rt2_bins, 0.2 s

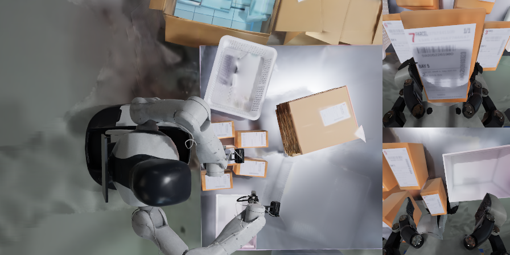R 485 -217 291, 14 -2 -99, -13 -99 0, 120. L 336 12 256, 19 1 -98, 4 -100 0, 90. Camera 185 220 2000, 0 -3 -100, 100 -1 0

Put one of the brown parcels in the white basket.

0 128 129 128 128 128 128 0 130 134 149 127 128 128 150
